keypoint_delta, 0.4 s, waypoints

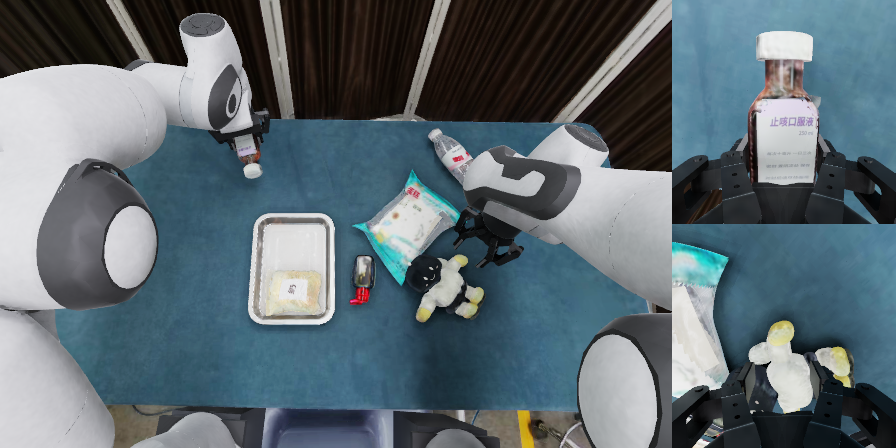R 295 783 239, -23 94 -25, 72 -1 -69, 50. L -205 782 511, 0 100 -1, -96 0 -28, 50. Camera 868, 1 93 36, 100 -1 0

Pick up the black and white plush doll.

R499553502496499503502499496 L526493448537500509459501493
